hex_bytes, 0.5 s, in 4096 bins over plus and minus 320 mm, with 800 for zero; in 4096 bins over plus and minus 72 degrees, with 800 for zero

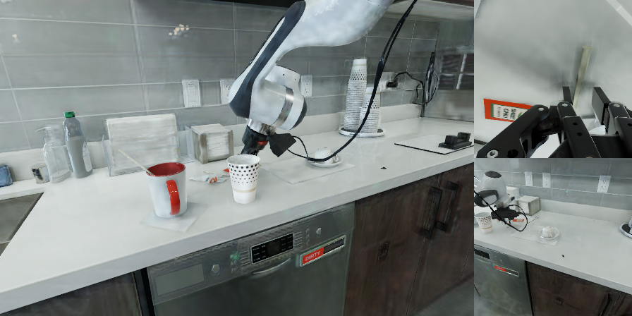R -3 291 730, -38 90 20, -47 0 -88, 28. Camera 310, -1 31 95, 100 4 0

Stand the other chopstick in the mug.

80F80381D800800800AD9
